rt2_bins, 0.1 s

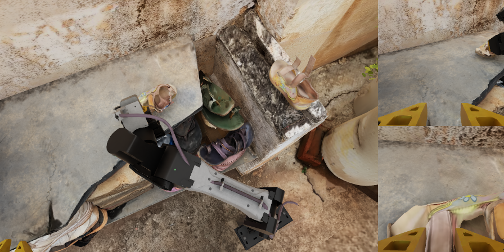R 454 -9 55, 91 -15 -39, -12 -99 9, 21. L 270 317 140, 83 -55 -11, -55 -84 -2, 25. Camera 147 -12 650, 32 -16 -93, -48 -87 -2

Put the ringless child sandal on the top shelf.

0 128 128 128 128 128 128 231 128 128 128 128 128 128 189
